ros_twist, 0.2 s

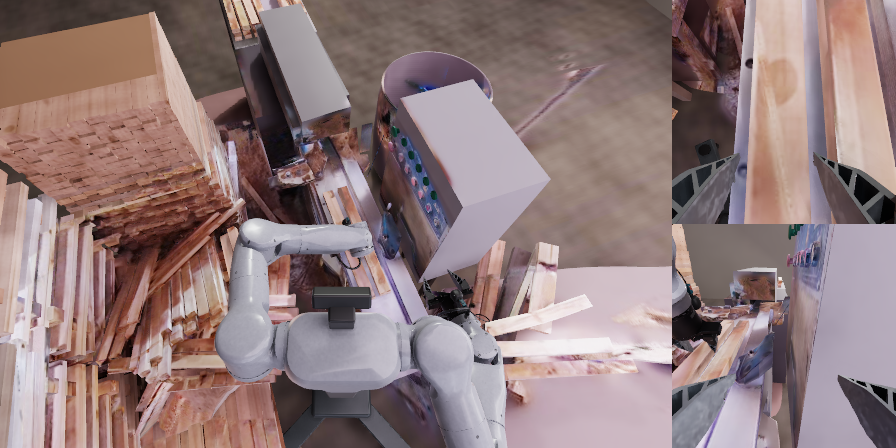R 258 -298 159, 94 25 -24, 27 -96 3, 78. L 445 -18 20, 41 14 -90, 33 -94 0, 56. Camera -124 1 1206, 48 2 -88, 1 -100 -2

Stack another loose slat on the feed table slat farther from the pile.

right_twist: {linear: {x: 0.000, y: 0.000, z: 0.000}, angular: {x: 0.00, y: 0.00, z: 0.00}}
right_gripper: {position: 0.078}
left_twist: {linear: {x: -0.009, y: -0.004, z: 0.075}, angular: {x: -0.01, y: 0.00, z: -0.01}}
left_gripper: {position: 0.057}
